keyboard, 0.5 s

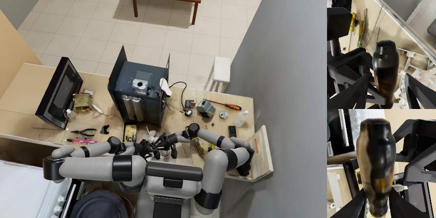R -28 1102 335, -91 25 -34, -32 -93 19, 26. L -38 1075 299, 74 67 3, -60 68 -43, 44. Camera 1242, 2 89 46, 100 -2 0

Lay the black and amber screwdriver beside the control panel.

R> x26 L> d10 f9
